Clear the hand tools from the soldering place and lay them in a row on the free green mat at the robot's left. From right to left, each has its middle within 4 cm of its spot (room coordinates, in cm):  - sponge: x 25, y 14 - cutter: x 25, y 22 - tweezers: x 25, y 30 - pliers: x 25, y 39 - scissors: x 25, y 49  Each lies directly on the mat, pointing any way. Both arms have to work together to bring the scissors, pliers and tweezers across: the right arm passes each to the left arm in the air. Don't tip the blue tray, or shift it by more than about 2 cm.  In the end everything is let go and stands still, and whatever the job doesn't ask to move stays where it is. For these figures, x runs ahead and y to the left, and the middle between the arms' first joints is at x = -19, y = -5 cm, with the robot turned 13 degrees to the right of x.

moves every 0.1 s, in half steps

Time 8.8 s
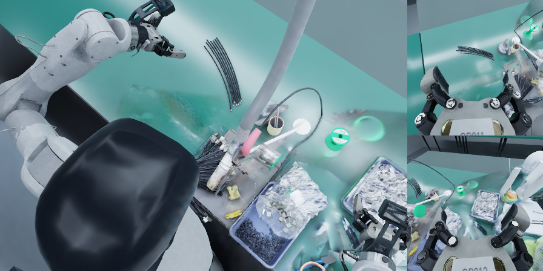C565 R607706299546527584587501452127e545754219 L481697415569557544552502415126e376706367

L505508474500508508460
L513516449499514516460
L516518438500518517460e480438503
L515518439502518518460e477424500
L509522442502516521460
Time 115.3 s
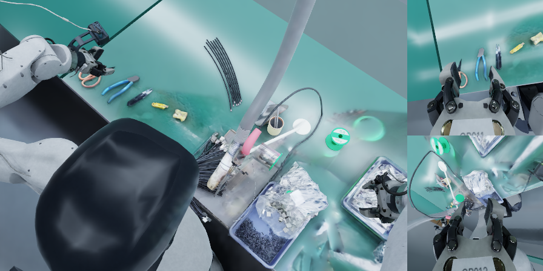C565 R594705302490595529505530405044e547633228 L422738424550573546561509421067e350677330

hold
hold
hold
hold
hold
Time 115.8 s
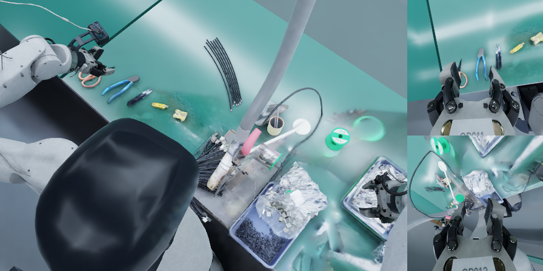C565 R594705302490595529505530405044e547633228 L422738424550573546561509421067e350677330

done
